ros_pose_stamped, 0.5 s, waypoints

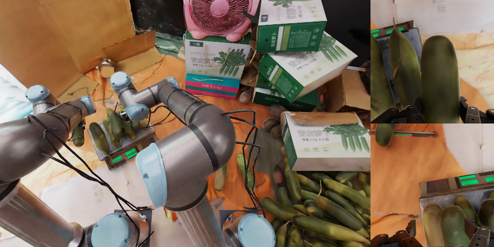R 502 239 239, 0 0 -100, -42 91 0, 78. L 466 564 207, -1 0 -100, -30 96 0, 58. Camera 26 -18 1126, 45 2 -89, 0 -100 -2
right_pose: {position: {x: 0.5024, y: 0.2389, z: 0.2390}, orientation: {x: -0.213, y: 0.977, z: 0.001, w: 0.000}}
right_gripper: {position: 0.0779}
left_pose: {position: {x: 0.4659, y: 0.5639, z: 0.2074}, orientation: {x: 0.149, y: -0.989, z: -0.001, w: 0.004}}
left_gripper: {position: 0.0581}

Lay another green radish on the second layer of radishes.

right_pose: {position: {x: 0.3734, y: 0.0669, z: 0.1537}, orientation: {x: -0.080, y: 0.997, z: 0.001, w: 0.000}}
right_gripper: {position: 0.0806}
left_pose: {position: {x: 0.4743, y: 0.4507, z: 0.2439}, orientation: {x: 0.266, y: -0.964, z: -0.001, w: 0.005}}
left_gripper: {position: 0.0183}
